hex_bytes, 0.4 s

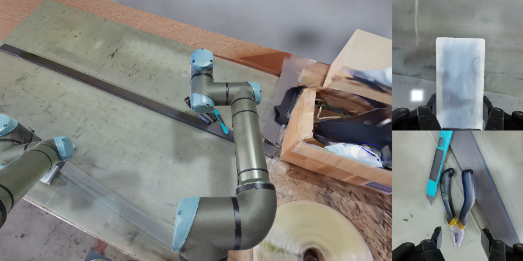R 12 866 595, -3 99 15, -78 7 -62, 58. L -585 927 338, 0 100 0, -91 0 41, 60. Camera 952, 0 89 46, 100 0 0

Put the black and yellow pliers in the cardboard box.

8407ADA3F6EB79983055E7FD8037FC800800800013
